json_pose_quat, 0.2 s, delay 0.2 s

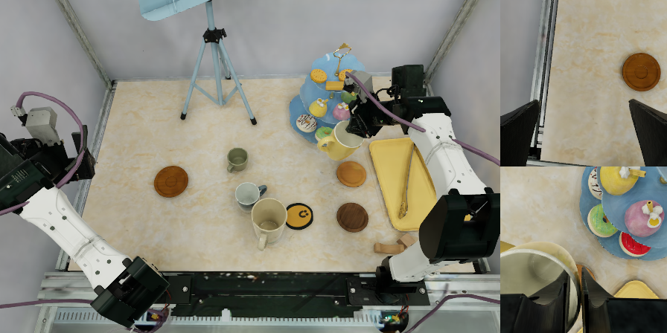R 384 -222 203, 49 56 -67, 76 -65 1, 10. L 228 446 292, 80 7 -59, 10 -100 1, 89. Camera -160 12 950, 49 4 -87, 1 -100 -4
{"right": {"position": [0.384, -0.222, 0.203], "rotation": [0.168, -0.829, -0.383, -0.372], "gripper": 0.010}, "left": {"position": [0.228, 0.446, 0.292], "rotation": [0.019, -0.890, -0.046, -0.453], "gripper": 0.089}}

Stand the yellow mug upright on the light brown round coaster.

{"right": {"position": [0.385, -0.254, 0.176], "rotation": [0.183, -0.819, -0.434, -0.328], "gripper": 0.000}, "left": {"gripper": 0.090}}
